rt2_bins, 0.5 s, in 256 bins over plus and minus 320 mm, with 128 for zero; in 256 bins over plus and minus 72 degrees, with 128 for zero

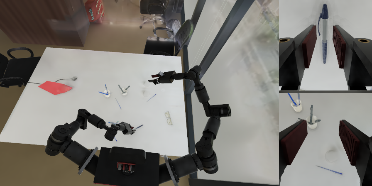R 609 -88 362, 31 68 -67, 91 -43 -1, 47. L 261 25 30, 23 -31 -92, 81 58 0, 24. Camera -91 -42 1367, 48 3 -88, 10 -99 2

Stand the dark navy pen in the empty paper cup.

0 128 128 128 128 128 128 109 128 128 126 128 128 128 176
